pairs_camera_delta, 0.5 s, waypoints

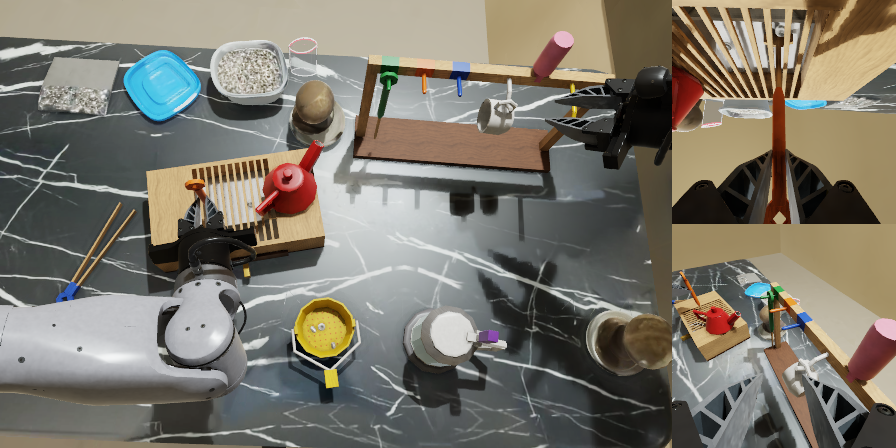R 290 -147 649, -72 -24 65, 52 -81 28, 32. L -197 -38 734, -19 -72 67, -98 17 -9, 10. Camera 854, 4 -30 -95

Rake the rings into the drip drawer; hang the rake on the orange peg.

R: position x=+0 y=+0 z=+0 rotation rx=+0.0 ry=+0.1 rz=+0.1 grip=+1 | L: position x=+2 y=+15 z=-4 rotation rx=+0.0 ry=+0.0 rz=-0.2 grip=-10
